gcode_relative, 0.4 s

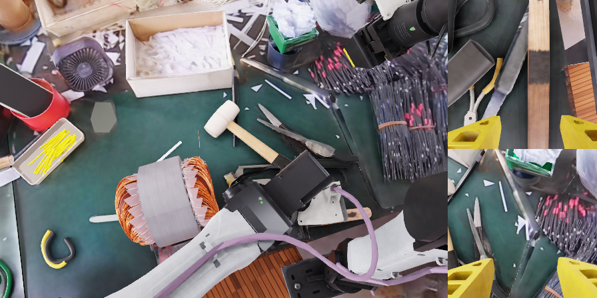R 363 -345 235, 38 17 -91, 39 -92 -1, 49. L 132 -165 90, -4 -43 -90, -99 13 -2, 45. Camera 95 -18 699, 31 -9 -95, -27 -96 0

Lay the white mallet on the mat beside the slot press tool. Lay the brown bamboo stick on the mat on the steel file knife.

T1 G91 G1 X0.0 Y0.0 Z0.0 A0.0 B0.0 C0.0 S50.1
T2 G91 G1 X-0.9 Y0.2 Z12.6 A0.7 B-0.2 C0.4 S45.9
